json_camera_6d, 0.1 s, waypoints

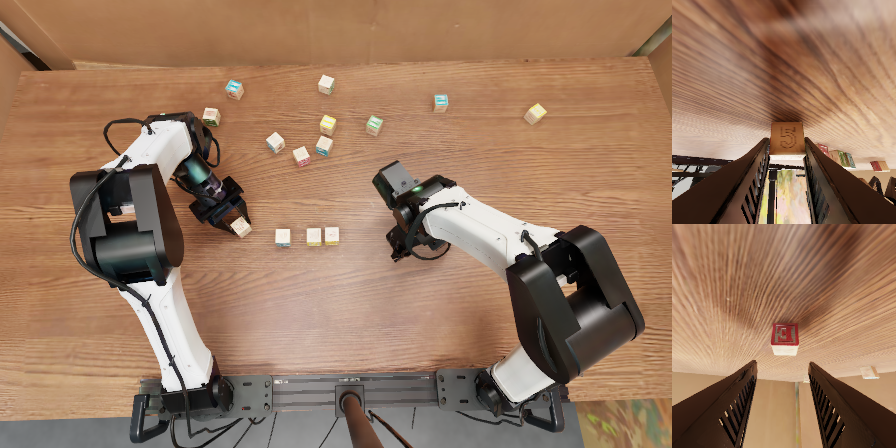R 217 -8 778, 48 -1 88, -53 -80 28, 55. L -206 1 807, 34 63 70, 74 -64 21, 30. Camera 790, 0 -32 -95
{"right": {"position": [0.217, -0.008, 0.778], "rotation": [-0.702, 0.596, 0.390, -0.526, -0.803, 0.281], "gripper": 0.055}, "left": {"position": [-0.206, 0.001, 0.807], "rotation": [-0.583, -0.442, 0.682, 0.736, -0.642, 0.213], "gripper": 0.030}}

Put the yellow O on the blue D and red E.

{"right": {"position": [0.213, -0.024, 0.759], "rotation": [-0.726, 0.559, 0.400, -0.510, -0.829, 0.230], "gripper": 0.056}, "left": {"position": [-0.206, -0.007, 0.795], "rotation": [-0.577, -0.446, 0.684, 0.745, -0.631, 0.217], "gripper": 0.020}}
